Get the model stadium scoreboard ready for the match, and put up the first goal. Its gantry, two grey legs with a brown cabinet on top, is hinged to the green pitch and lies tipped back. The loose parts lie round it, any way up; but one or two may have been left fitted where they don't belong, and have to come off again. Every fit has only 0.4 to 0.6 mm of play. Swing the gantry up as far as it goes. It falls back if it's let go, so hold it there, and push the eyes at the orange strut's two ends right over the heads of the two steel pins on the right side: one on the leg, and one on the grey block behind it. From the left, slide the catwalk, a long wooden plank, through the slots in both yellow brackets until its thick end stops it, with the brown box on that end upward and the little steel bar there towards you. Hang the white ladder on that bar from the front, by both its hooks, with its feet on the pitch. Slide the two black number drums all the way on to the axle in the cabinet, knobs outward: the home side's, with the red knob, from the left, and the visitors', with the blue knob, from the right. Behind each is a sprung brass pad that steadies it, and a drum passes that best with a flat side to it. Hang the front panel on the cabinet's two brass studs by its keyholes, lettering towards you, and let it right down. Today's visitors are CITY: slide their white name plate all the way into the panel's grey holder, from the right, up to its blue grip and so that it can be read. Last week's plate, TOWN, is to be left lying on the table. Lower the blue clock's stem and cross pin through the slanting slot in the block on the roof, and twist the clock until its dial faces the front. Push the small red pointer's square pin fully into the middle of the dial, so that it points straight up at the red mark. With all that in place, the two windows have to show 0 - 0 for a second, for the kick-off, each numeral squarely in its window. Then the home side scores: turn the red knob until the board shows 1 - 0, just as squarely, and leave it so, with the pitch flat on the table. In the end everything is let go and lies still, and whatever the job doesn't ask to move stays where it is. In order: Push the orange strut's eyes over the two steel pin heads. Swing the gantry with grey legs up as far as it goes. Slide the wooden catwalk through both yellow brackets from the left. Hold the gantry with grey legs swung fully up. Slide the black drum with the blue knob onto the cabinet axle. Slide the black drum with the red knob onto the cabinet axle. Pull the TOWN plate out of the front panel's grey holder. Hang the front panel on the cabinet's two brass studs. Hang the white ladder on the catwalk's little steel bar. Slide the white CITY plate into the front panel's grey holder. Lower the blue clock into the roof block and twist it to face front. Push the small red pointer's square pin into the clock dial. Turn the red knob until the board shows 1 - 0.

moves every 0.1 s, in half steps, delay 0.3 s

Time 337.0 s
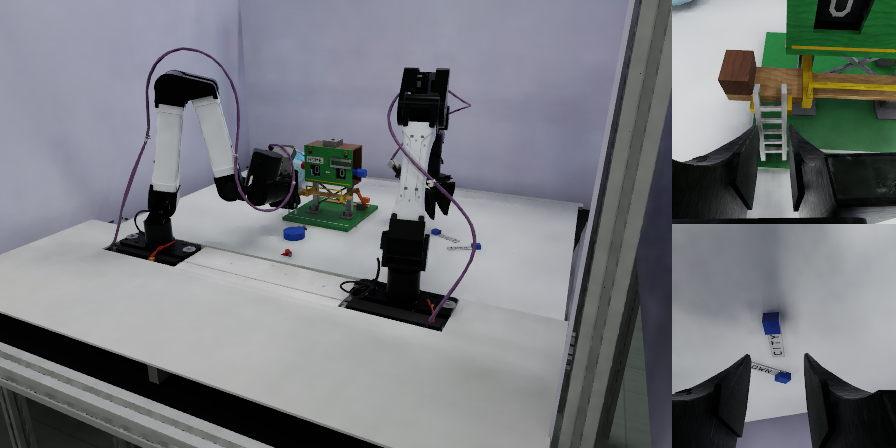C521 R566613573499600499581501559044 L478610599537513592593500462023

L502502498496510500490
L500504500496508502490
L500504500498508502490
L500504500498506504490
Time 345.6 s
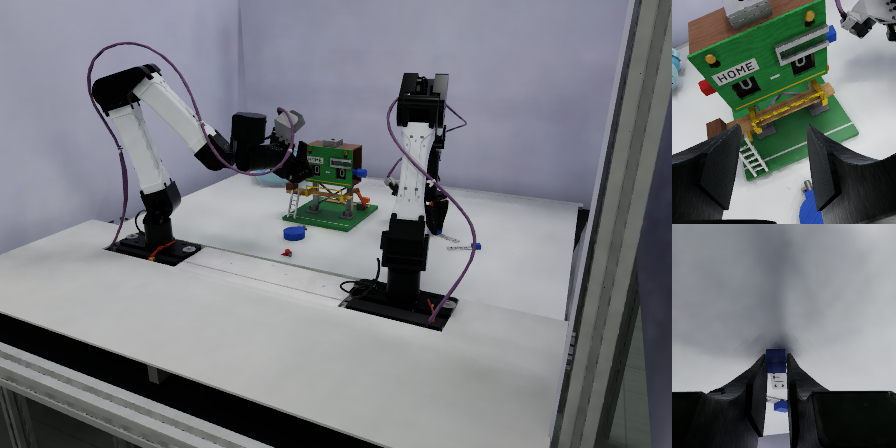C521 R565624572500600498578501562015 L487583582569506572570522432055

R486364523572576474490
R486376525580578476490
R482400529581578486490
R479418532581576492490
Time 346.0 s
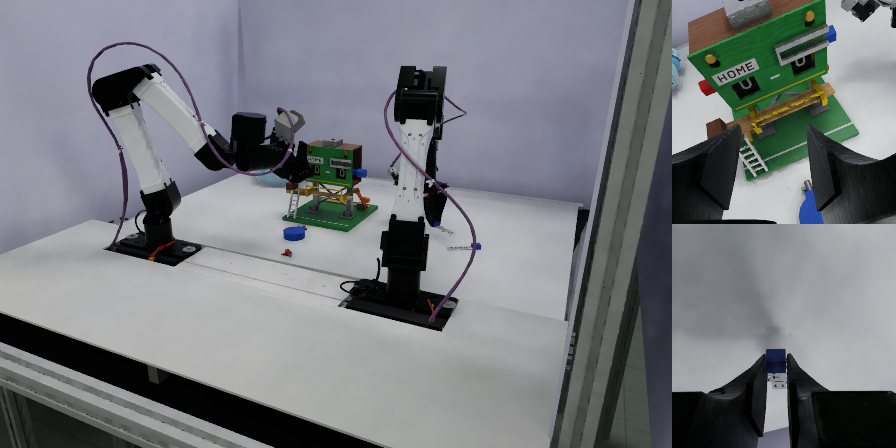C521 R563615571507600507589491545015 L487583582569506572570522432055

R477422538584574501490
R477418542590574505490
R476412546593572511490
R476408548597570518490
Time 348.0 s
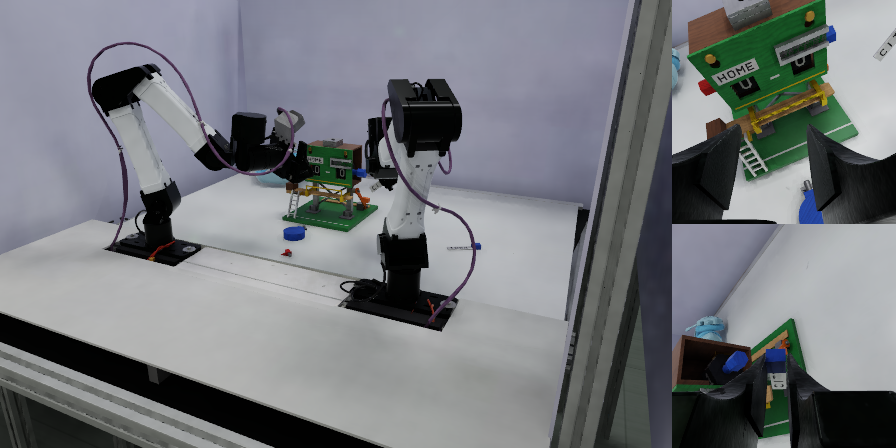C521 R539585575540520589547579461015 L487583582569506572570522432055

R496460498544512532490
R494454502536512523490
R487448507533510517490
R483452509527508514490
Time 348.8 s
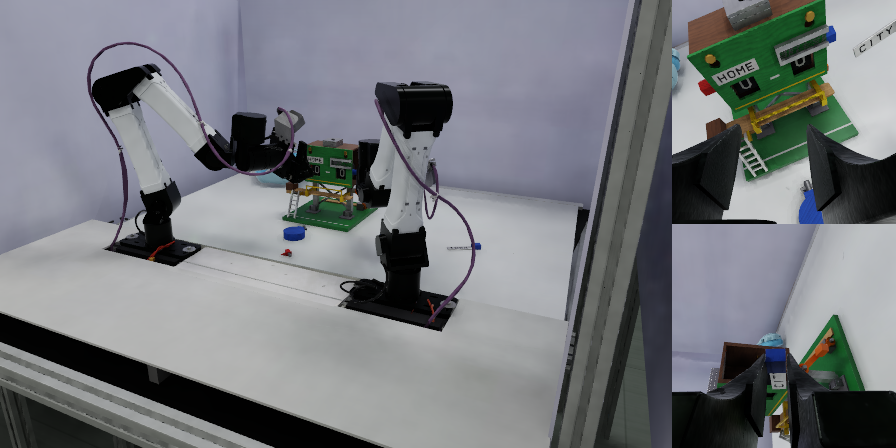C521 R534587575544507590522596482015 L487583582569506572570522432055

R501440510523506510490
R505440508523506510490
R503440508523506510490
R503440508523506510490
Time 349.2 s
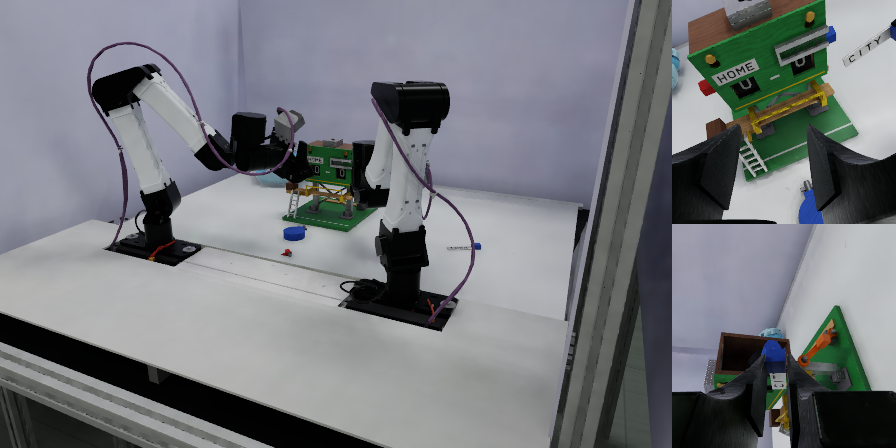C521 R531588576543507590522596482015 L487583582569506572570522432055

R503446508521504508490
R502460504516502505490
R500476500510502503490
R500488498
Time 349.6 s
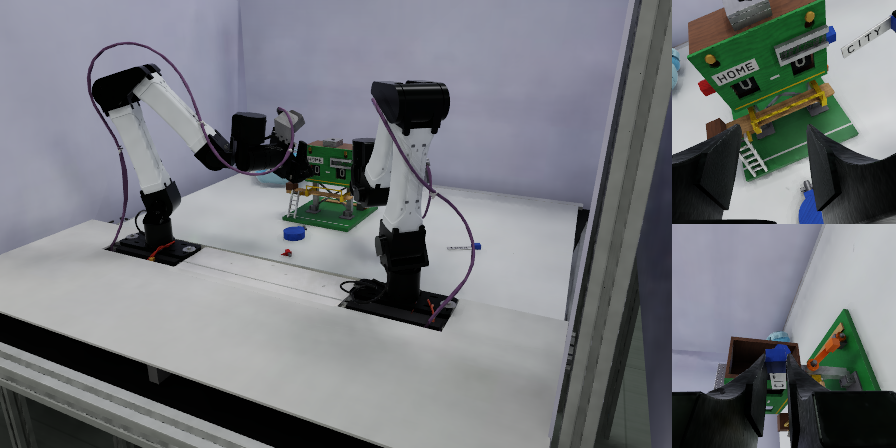C521 R531584576544504590520597486015 L487583582569506572570522432055

hold
hold
R498506500
R498506502
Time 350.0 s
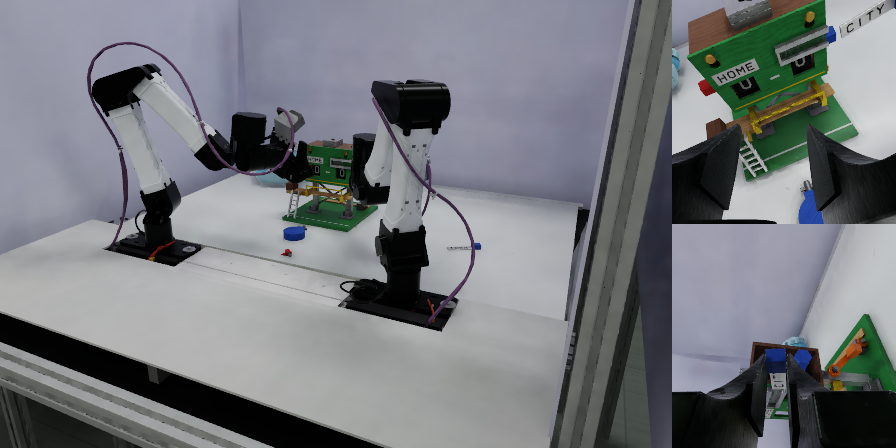C521 R532580577546499589518598492015 L487583582569506572570522432055

R498506502
R498506502
R498506502
R498504500
R498504500
R500504500
R500504500
R500504500
R498508504494498500490
R493512509492496497490
R493510511492498497490
R493506511494498498490
R493508509494498500490
R491512507494498500490
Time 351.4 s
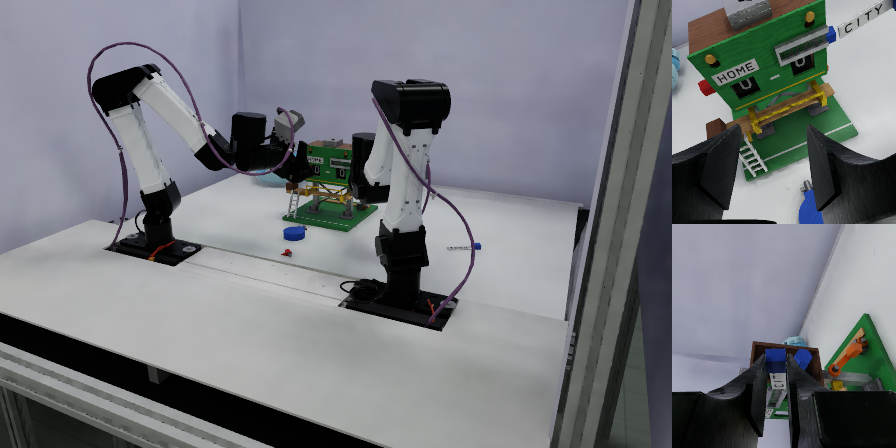C521 R531580577546499589518598491015 L487583582569506572570522432055

R489516507494498498490
R488516505494496498490
R492514503
R496506502
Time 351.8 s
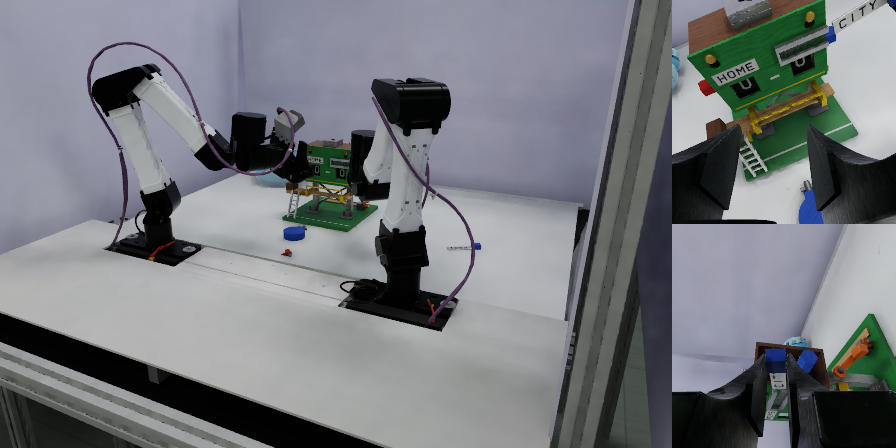C521 R531579578545500589518598491015 L487583582569506572570522432055

R498506502
R498506502
R498506502
R498506502
R498506502
R498506502
R498506502
R498504500
hold
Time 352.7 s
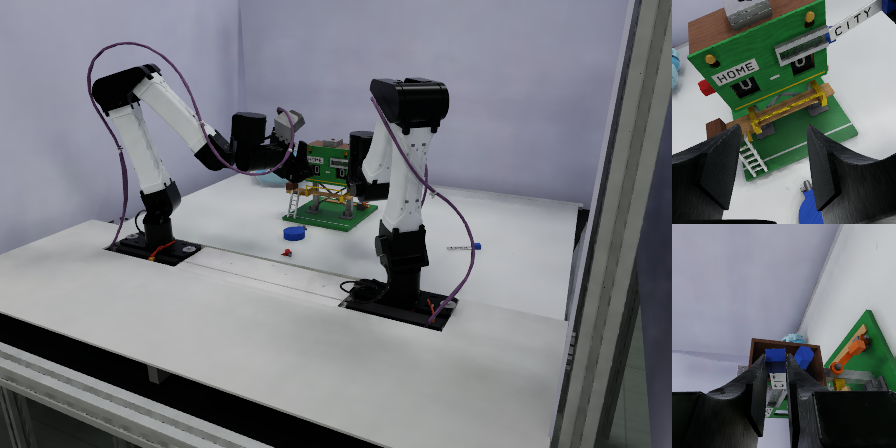C521 R530580579544501590518598490015 L487583582569506572570522432055

hold
hold
hold
hold
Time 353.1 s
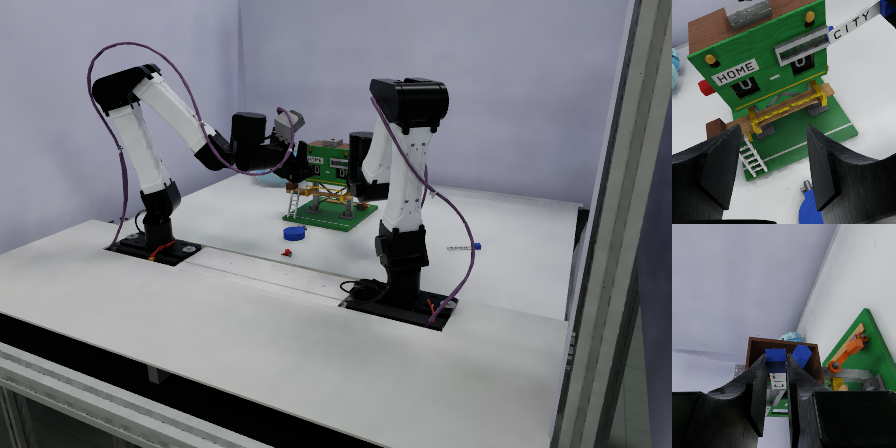C521 R529581579544501590519598489015 L487583582569506572570522432055

R502500502
R502502504498500502490
R504500506
R504496506
R502498504
R502500502
R498498502
R496494500
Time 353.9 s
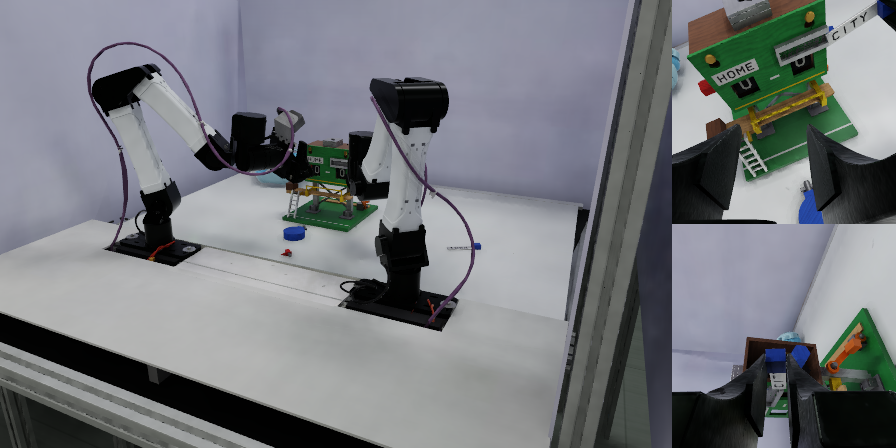C521 R529581580544502590519597488015 L487583582569506572570522432055

R496490500
R498484500
R500482500504500504490
R500478500507500507490
R500482502509500509490
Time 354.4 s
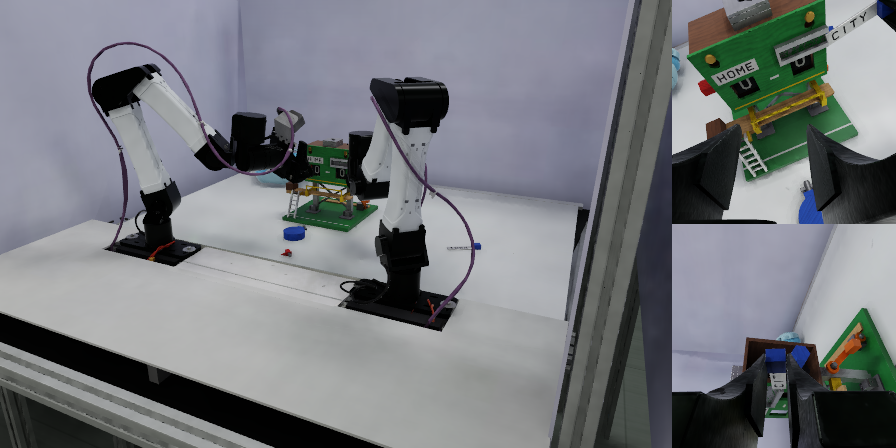C521 R529581580544503590519597488015 L487583582569506572570522432055

R500486502511500511490
R498488502511500513490
R498490502513500513490
R496496502511500513490
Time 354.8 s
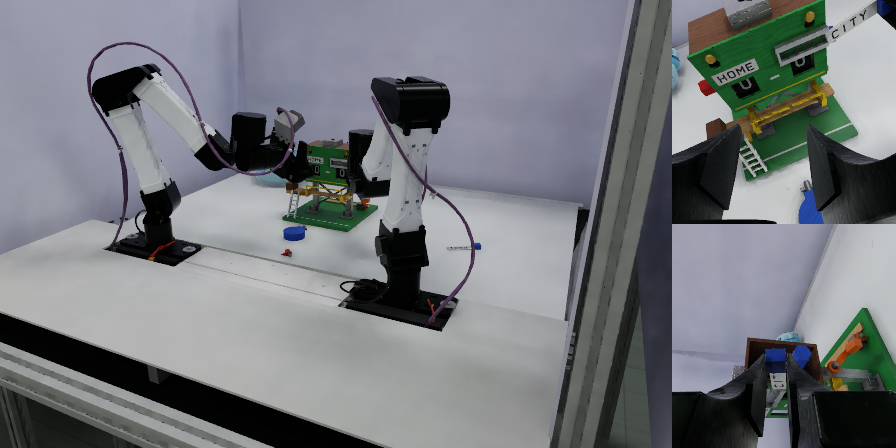C521 R529580580544503590518597487015 L487583582569506572570522432055

R494500502509498511490
R494498502507498511490
R494496500507498509490
R492496499507496507490
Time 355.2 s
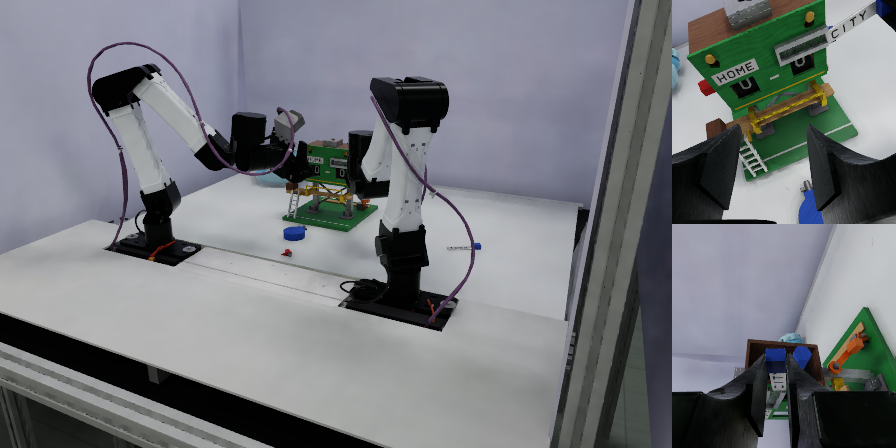C521 R529581580545503589516598488015 L487583582569506572570522432055

R492496499507496507490
R492496499507496507490
R492496499506496506490
R492494499506496506490
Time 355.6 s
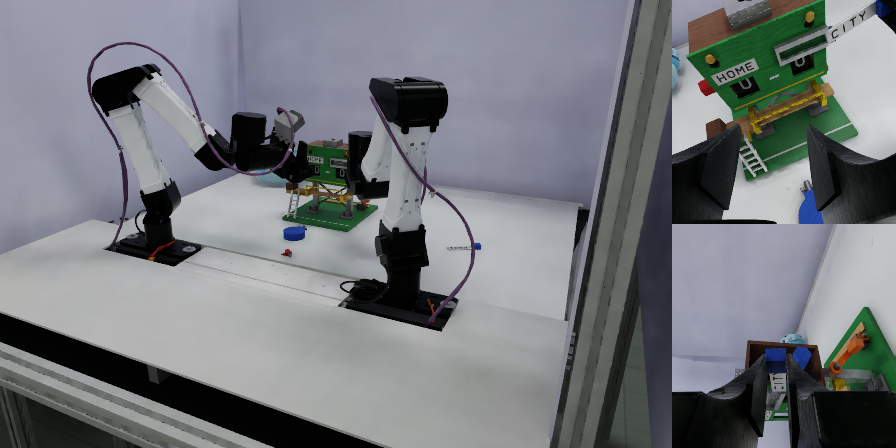C521 R530581580545503589515598489015 L487583582569506572570522432055

R492494499506496504490
R494494500504496504490
R494494500504496502490
R494494500
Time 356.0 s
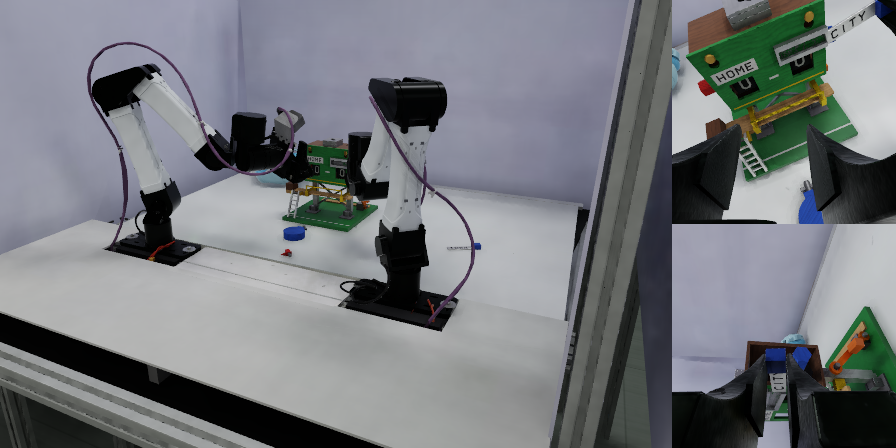C521 R530581580545503589514599490015 L487583582569506572570522432055

R494494500
hold
hold
hold
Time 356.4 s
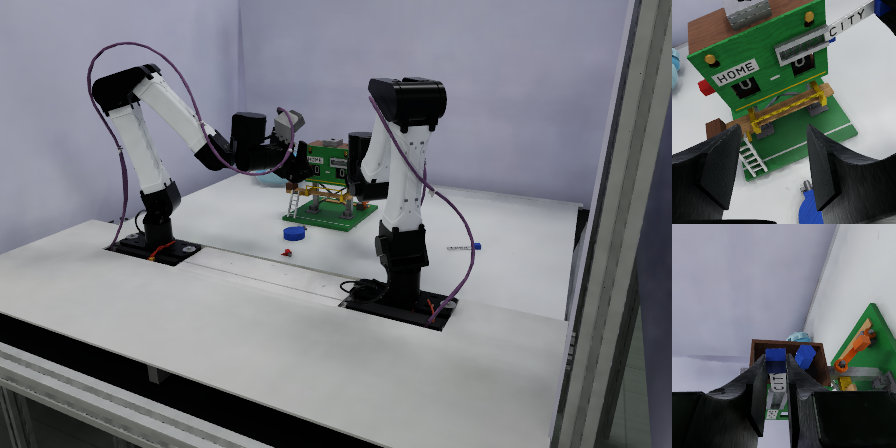C521 R529581580544502590512599492015 L487583582569506572570522432055

R500500498502502502506
R502498498506502506500
R502498498505504508500
R502500498507504509500
R502506498505506508500
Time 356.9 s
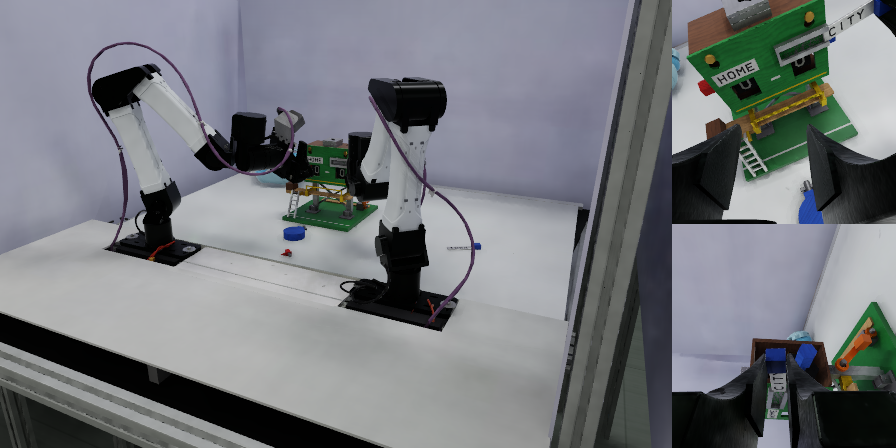C521 R529581580544502590511599492015 L487583582569506572570522432055

R506512498503506508500
R506512498503508508500
R506512498501508508500
R506512498503508508500
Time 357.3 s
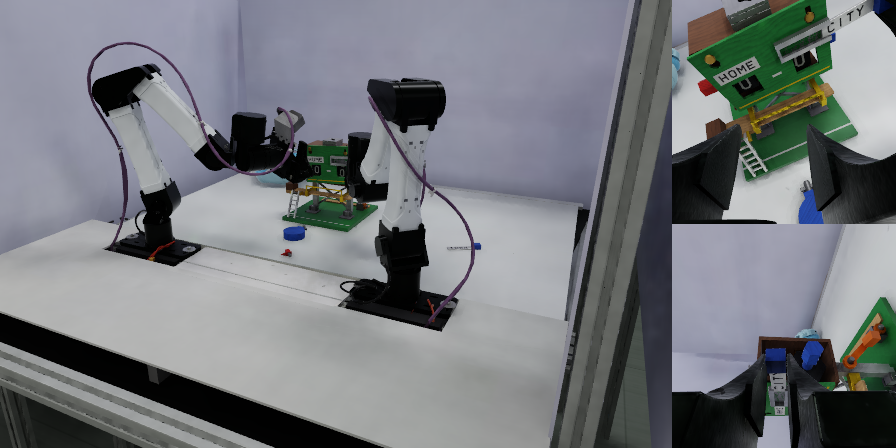C521 R528580580543500590508600496016 L487583582569506572570522432055

R504512498503508508500
R506514498503508508500
R506512498501508508500
R506514498501508508500
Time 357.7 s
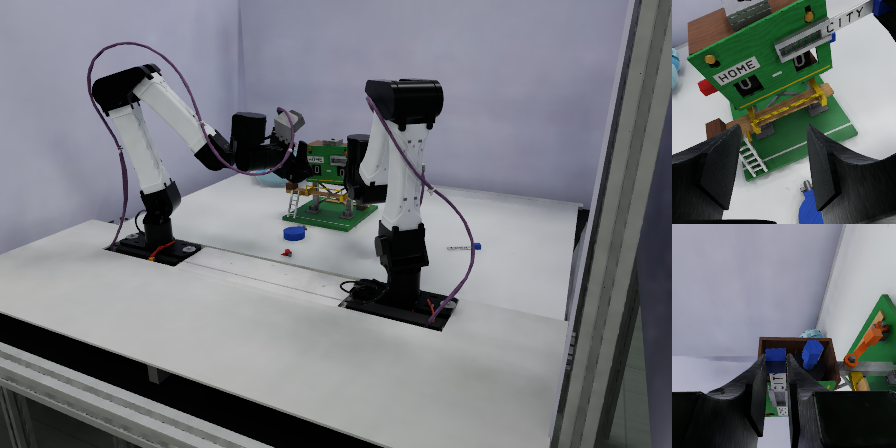C521 R528580580544500590504600498016 L487583582569506572570522432055

R506516498500508506500
R504518500500508506500
R504518500498506504500
R502516502496506502500
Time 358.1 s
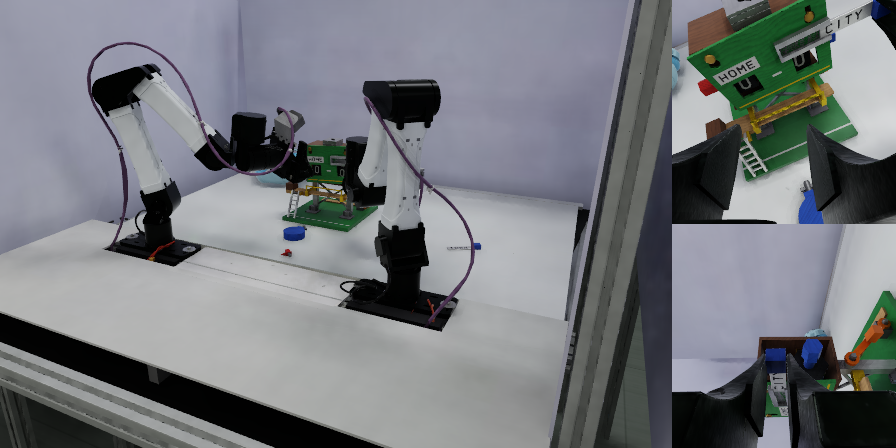C521 R528581580545500589500600500016 L487583582569506572570522432055

R500514502496506500500
R500514502496506500500
R502514502496504500500
R504514502494504498500
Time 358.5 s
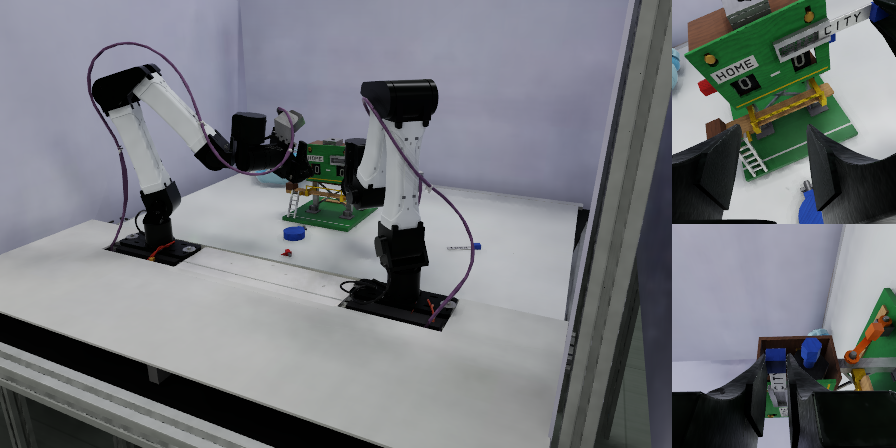C521 R528582580546500589498600501015 L487583582569506572570522432055

R506512502494506498500
R506512502494506498500
R506512502494506498500
R508512503494506498500
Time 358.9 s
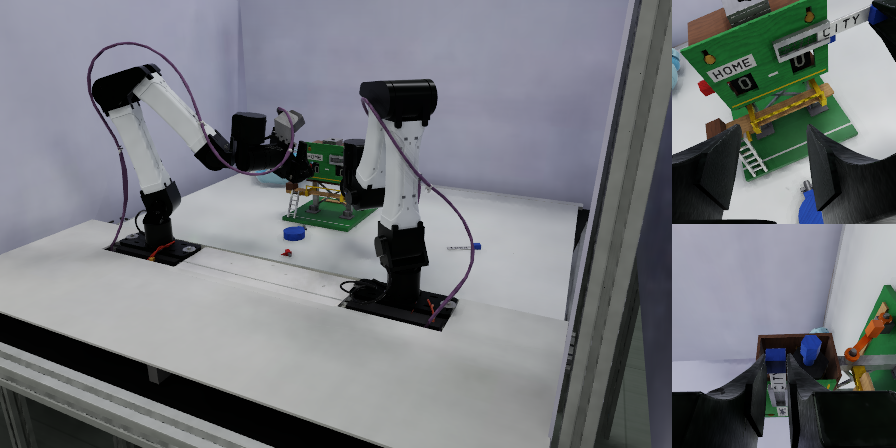C521 R527582580545500589497600502016 L487583582569506572570522432055

R510510503494506498500
R510510503494506498500
R508510501494504498500
R508510501496504498500
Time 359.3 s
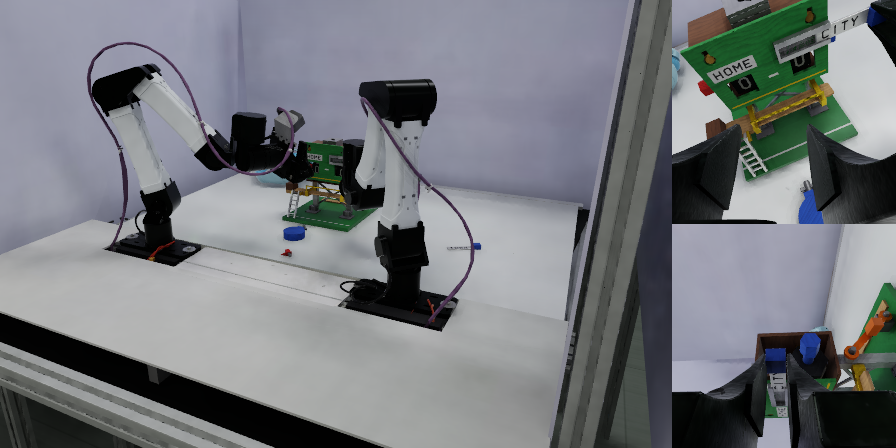C521 R526582580545500589497600502016 L487583582569506572570522432055

R508510501496504498500
R506508500496504498500
R506508498
R504508498
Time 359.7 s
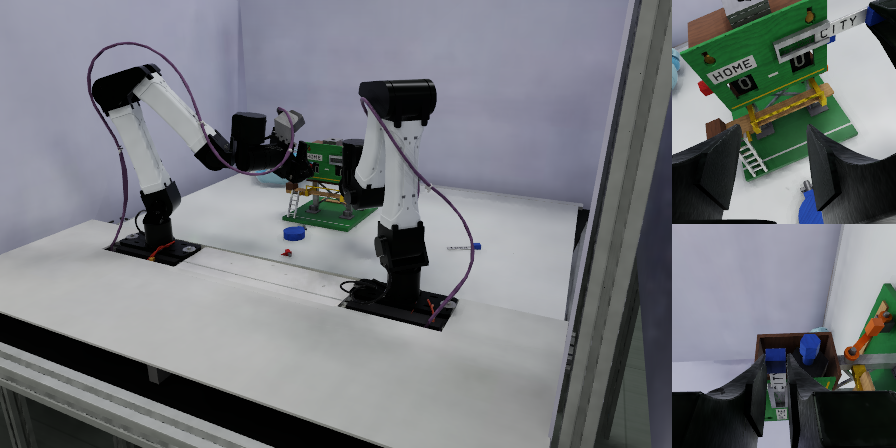C521 R526582581546500589497600501016 L487583582569506572570522432055

R504508498
R504508498
R504508498
R504508498
R502508498
R502508498
R502508498
R502508498
R502508498
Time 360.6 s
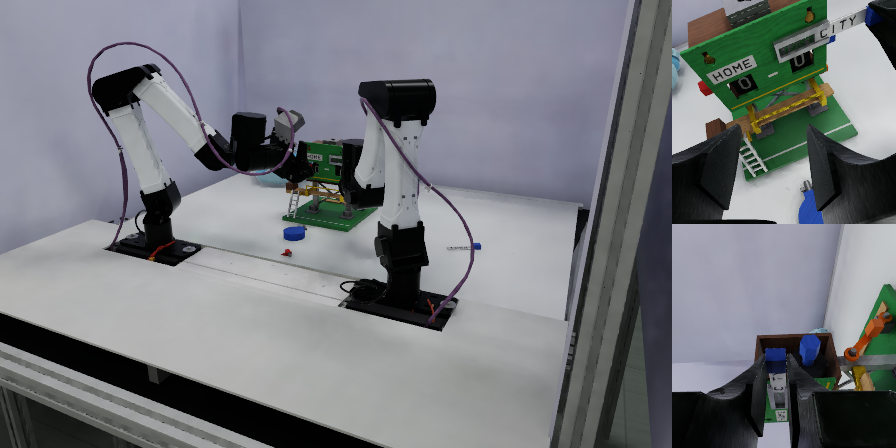C521 R526582581546500589497600501015 L487583582569506572570522432055

R502508498
R502506498
R502506498496500498490
R502506498498502498490
R502506500
R502504500
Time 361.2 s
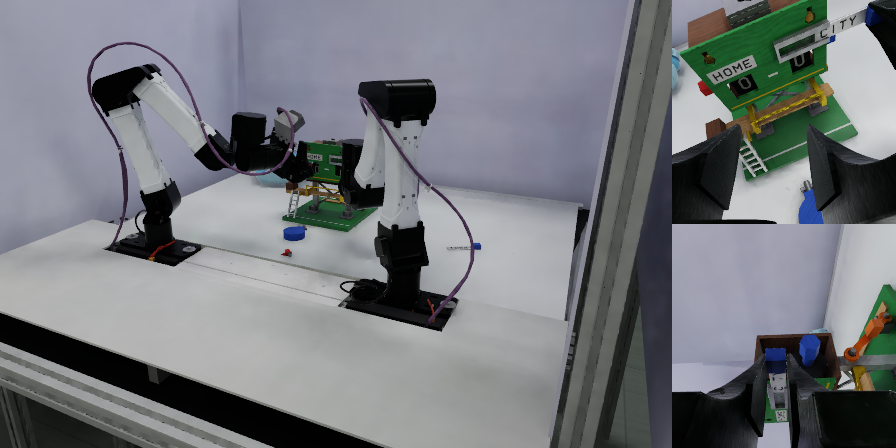C521 R526582581546500589497600501015 L487583582569506572570522432055

R502504500498504498490
R502502500
hold
R502500502498504498490
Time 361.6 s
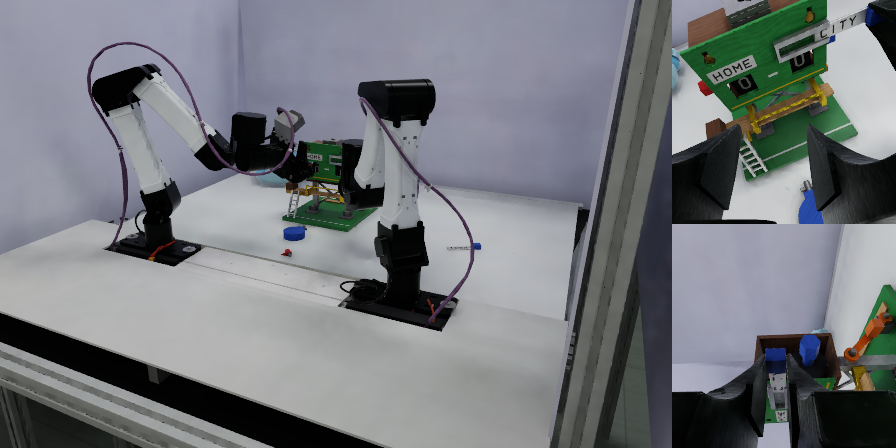C521 R526582581547500589497600502015 L487583582569506572570522432055

hold
hold
hold
hold
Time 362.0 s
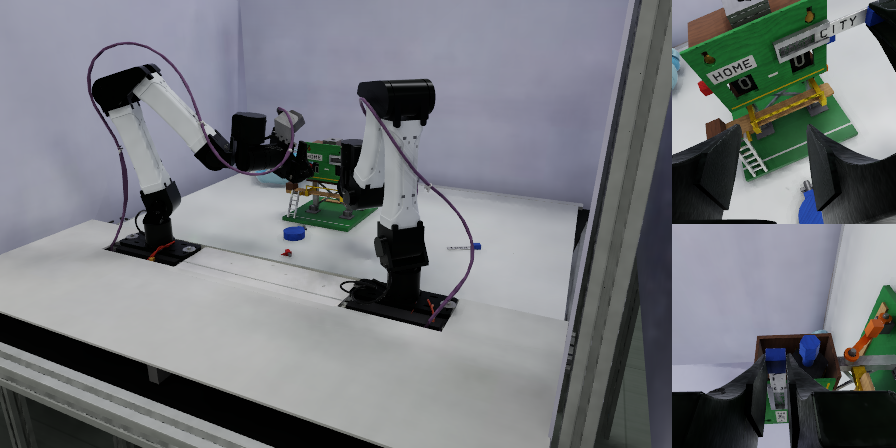C521 R526582581547500588497600502015 L487583582569506572570522432055

hold
hold
hold
hold
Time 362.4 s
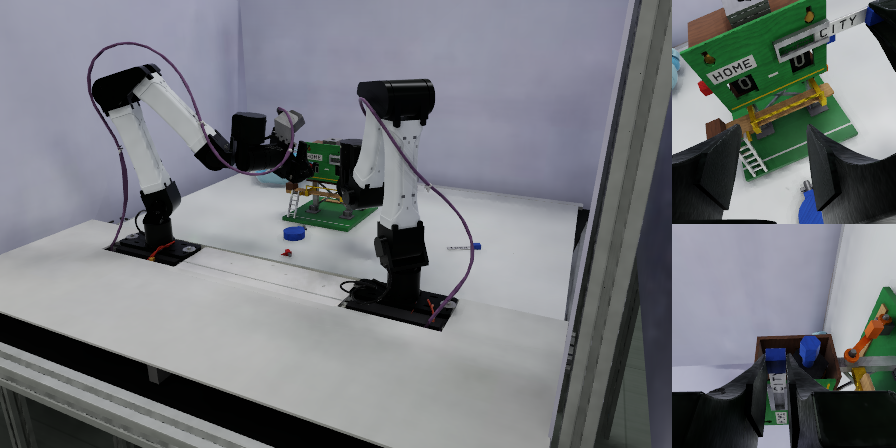C521 R526582581548500588497600501015 L487583582569506572570522432055

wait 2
R500498500500502500490
hold
R500498498498504498490
hold
R496492496
R496492498502504500490
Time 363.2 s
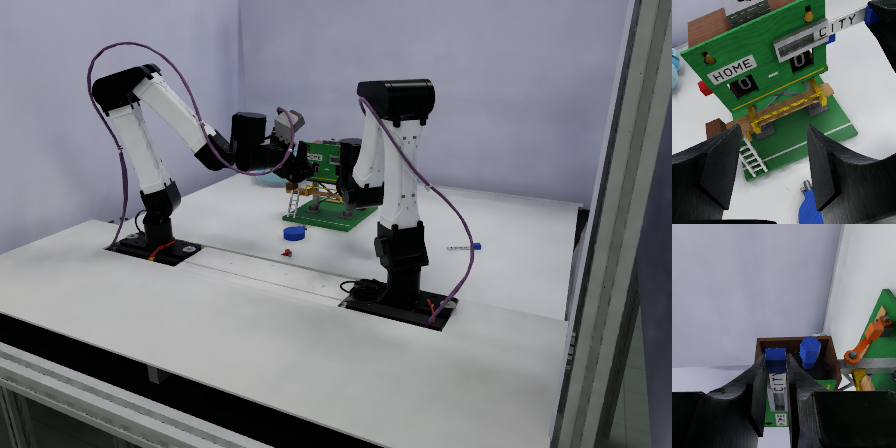C521 R527583581549501587498600500015 L487583582569506572570522432055

R498492498
R498494498
R498494498504504502490
R498494498
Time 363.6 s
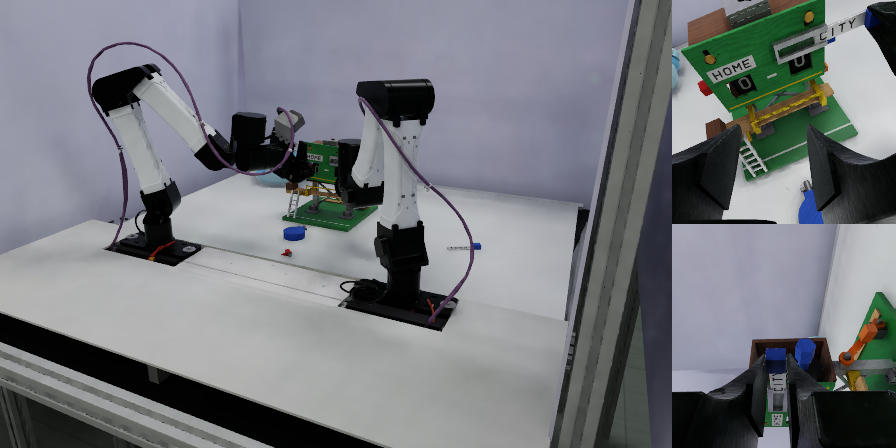C521 R527583581551501586499600499015 L487583582569506572570522432055

R498494498
R500494500
R498490502
R498490502506498502490
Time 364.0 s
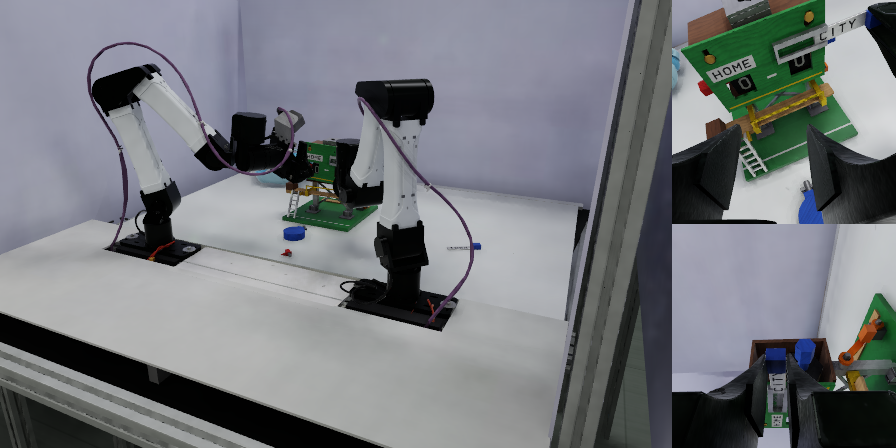C521 R526583580553502585500600498015 L487583582569506572570522432055

R496490502504498502490
R496490502
R496492502
R498492502
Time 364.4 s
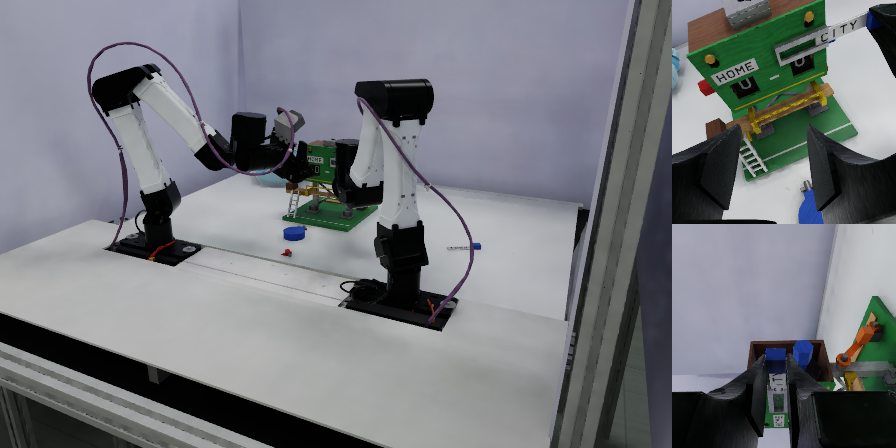C521 R527584580553502585500600498015 L487583582569506572570522432055

R498492502
R498492502
R498492502
R496492502
R498492502
R498492502
R498492502
R500496502504498502507
R502498504
R502498504504496502500
R502500504504496502500
R500500506504494502500
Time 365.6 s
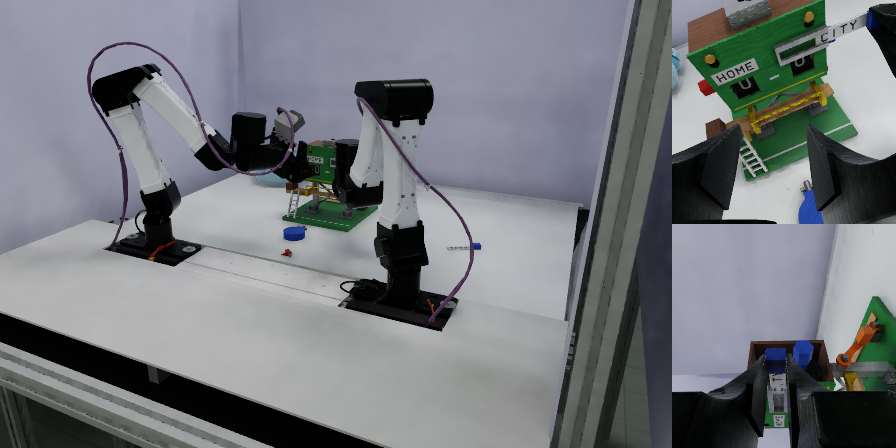C521 R527584580553502585500600498015 L487583582569506572570522432055

R498500506504494502500
R494500506504494502500
R490500505504496502500
R487502507
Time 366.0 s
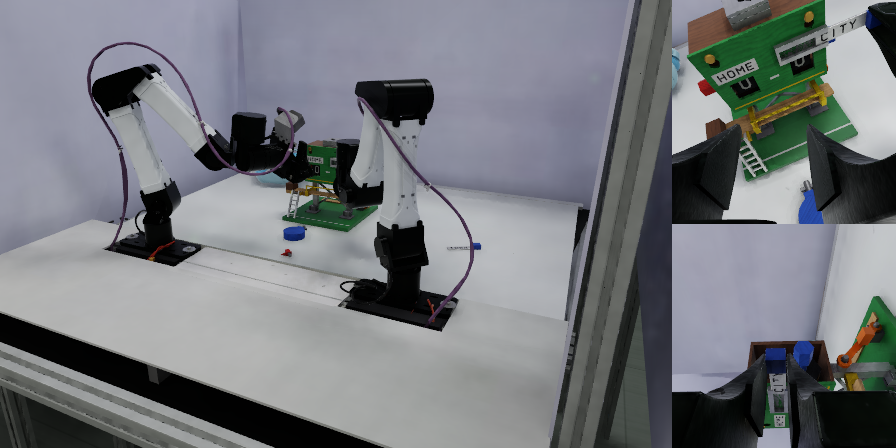C521 R527584581553502585500600498016 L487583582569506572570522432055

R485502507
R483500509
R483500509
R485500507
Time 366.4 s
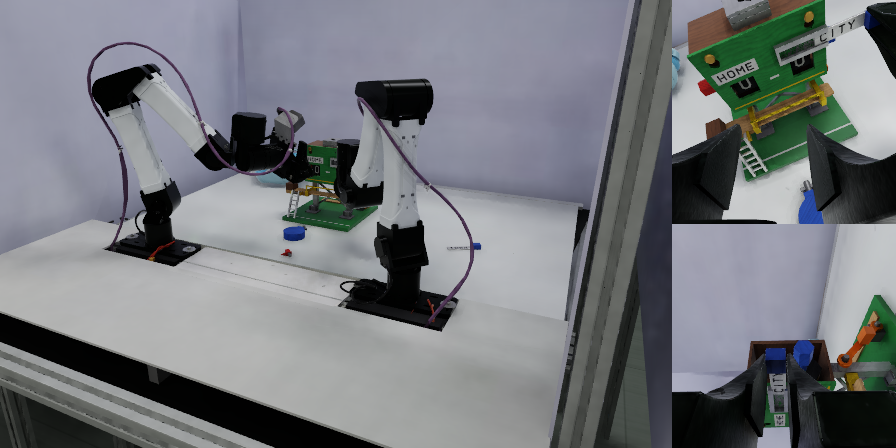C521 R527584581552501585500600499016 L487583582569506572570522432055

R488500505
R490500503
R490500503
R492500503
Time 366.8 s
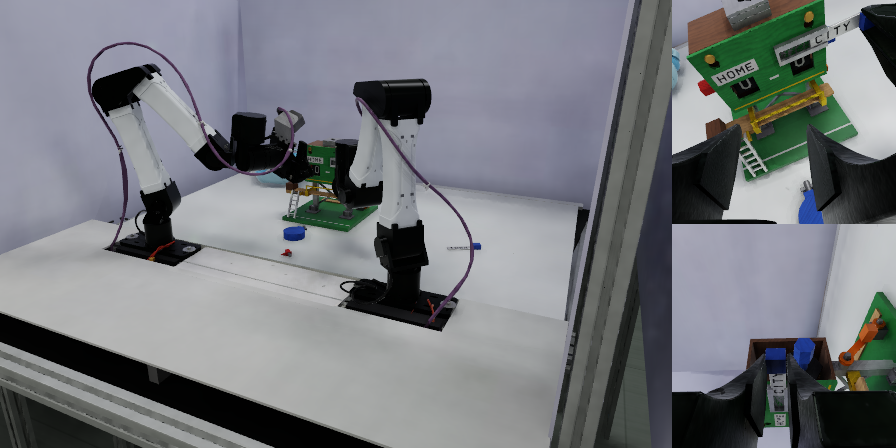C521 R526584582552501586500600499016 L487583582569506572570522432055

R492500503
R494500502
hold
hold
hold
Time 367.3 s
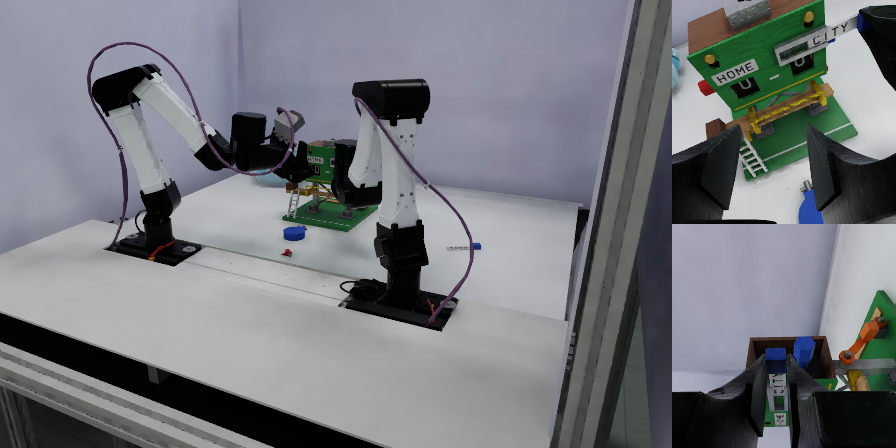C521 R525584582552501586500600499016 L487583582569506572570522432055

hold
R498500500
R494500502
R492500501500502500500
R490500503
R488500503
R490500505
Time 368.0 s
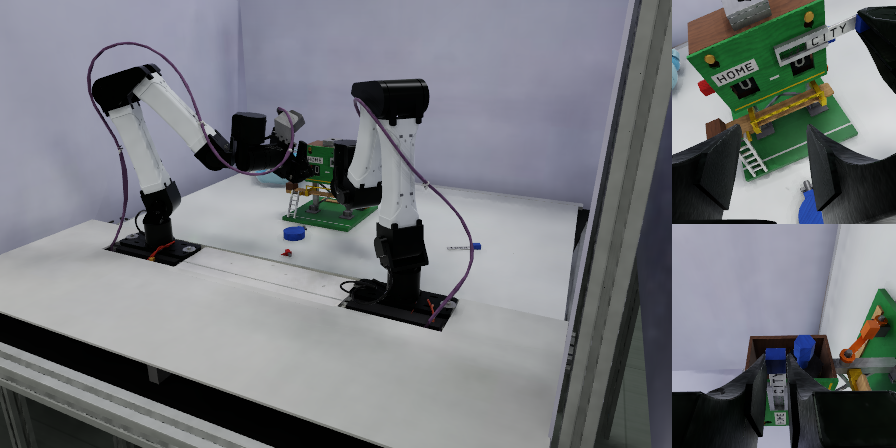C521 R524584582551501586499600500016 L487583582569506572570522432055

R490500505500502500500
R490500505
R490500503
R492500503
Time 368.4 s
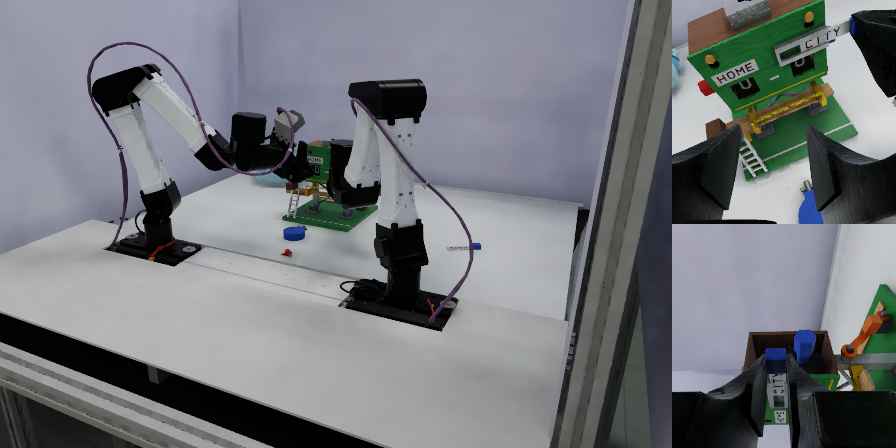C521 R523584583552500585499600500016 L487583582569506572570522432055

R496500502
hold
hold
hold
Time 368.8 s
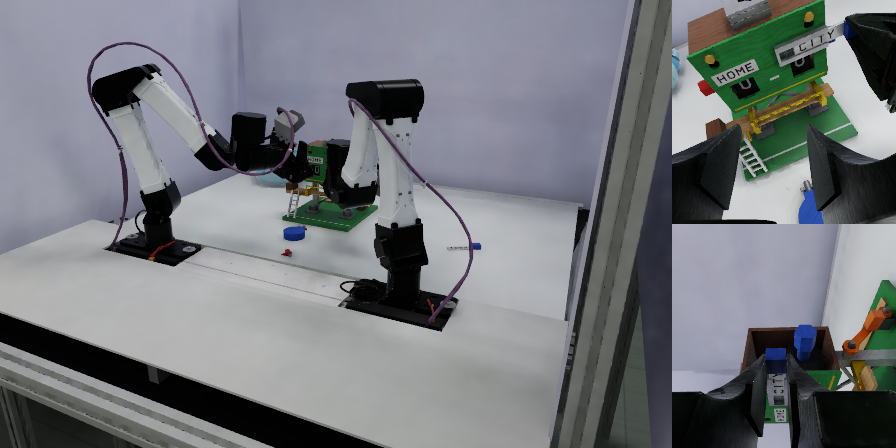C521 R521584584552500585499600500016 L487583582569506572570522432055

R496500502
R494500504
R490500505
R487500507
R487500507
R487500507
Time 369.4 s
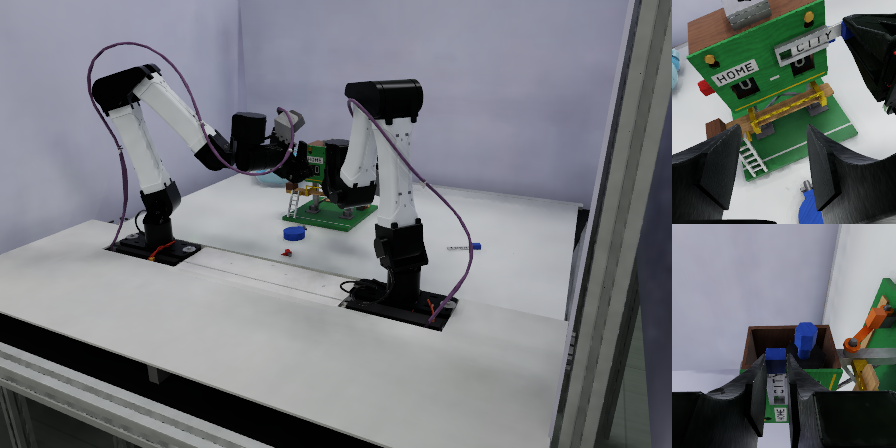C521 R520584584553500585499600500016 L487583582569506572570522432055

R490500505
R492500505
R494500504
R494500504
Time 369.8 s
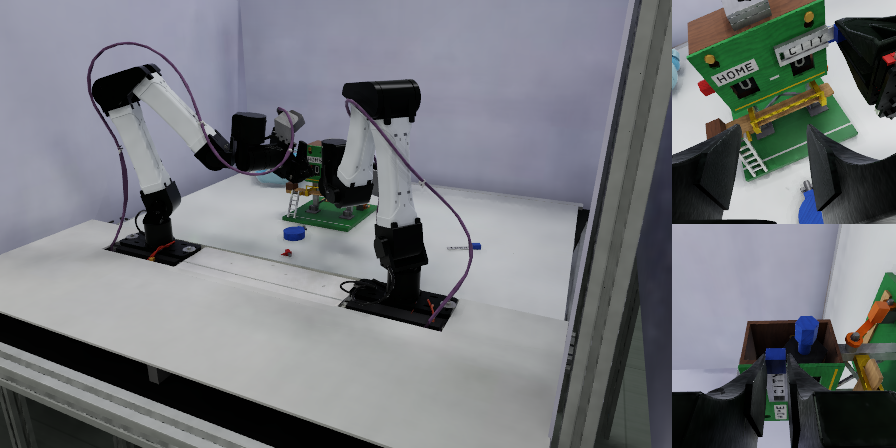C521 R518584585553500585499600500016 L487583582569506572570522432055

R496500502
hold
hold
hold
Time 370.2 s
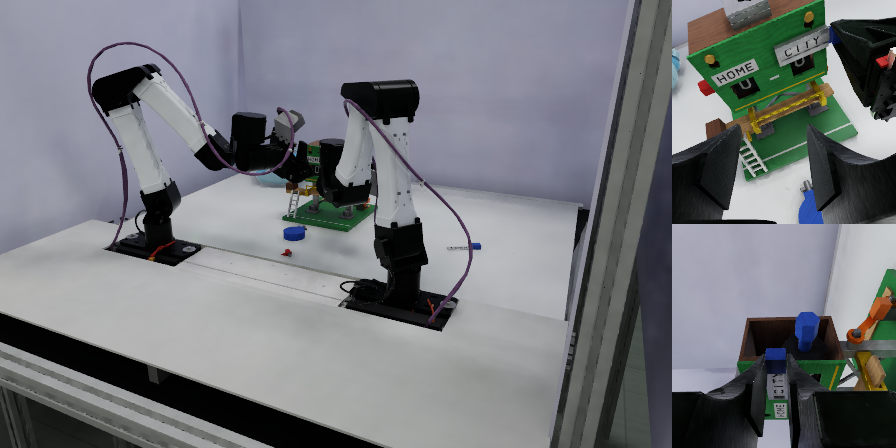C521 R517584586553500585499600500016 L487583582569506572570522432055

R498500502500500500523
R498500502500500500523
R500502502500500500518
R502504500
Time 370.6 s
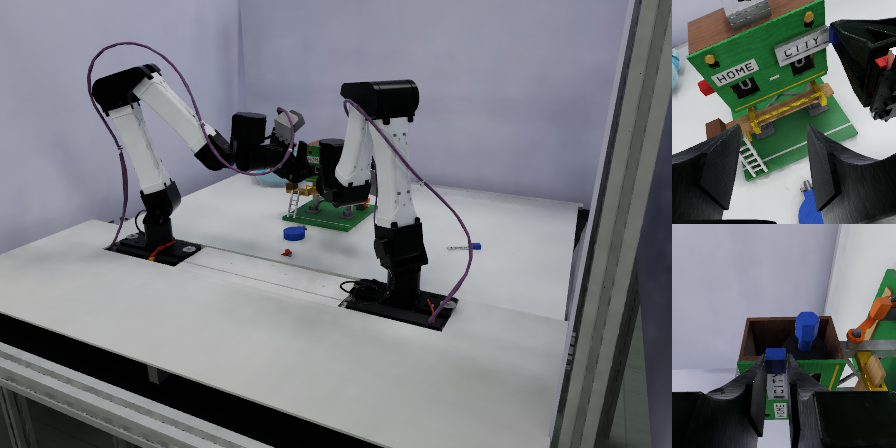C521 R517584586553500585499600500017 L487583582569506572570522432055

R504506498
R504504498
R504502498
R492502479 L489488515
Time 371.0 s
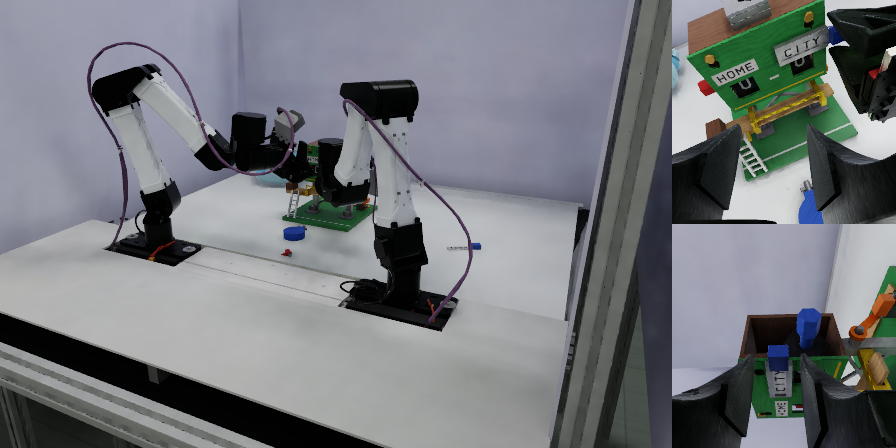C521 R516583586553500585499600500038 L487583582569506572570522432055

R481502460 L480476528
R472502446 L455444557502498500500
R477502438 L435420581
R486494453497494490540 L424404594
R486490469496484478540 L424398594504506506500
R474506474484462453540 L440414577503512512500
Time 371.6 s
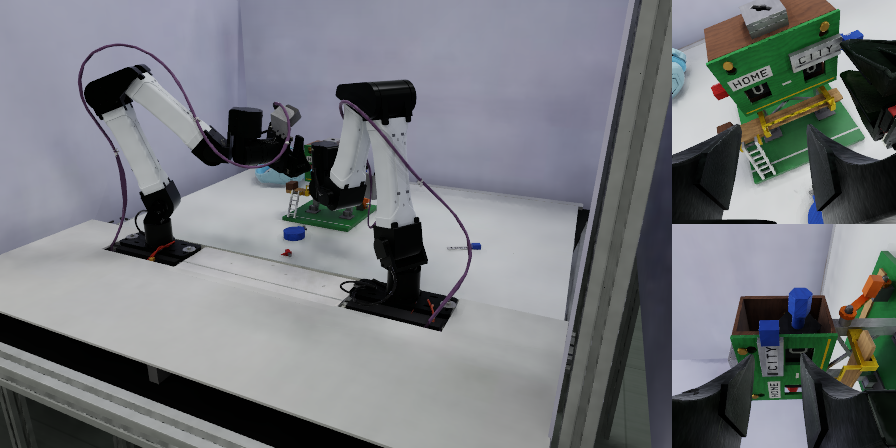C521 R511586582550501587501600498038 L483579587568505574571520433055

R454524474475444434512 L451436562501514516500
R440544467466428419508 L473466534499518518500
R435552463461420411500 L486482519497518516500
R441558459461420413500 L496492504497516512500
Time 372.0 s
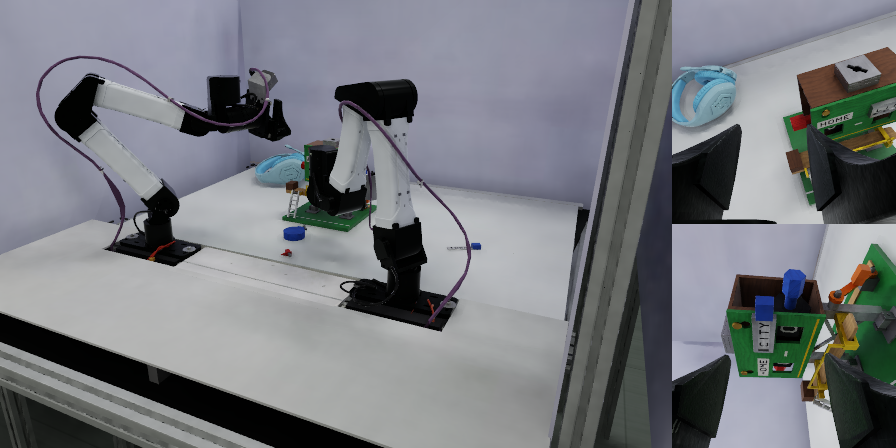C521 R508588577542501591513599493083 L469560604563500578577517438055

R450566454459422412500 L500492496499512508500
R456570448460424417500 L500488496502508502500
R464574445460426417500 L498484498
R469570441462428419500 L496480500
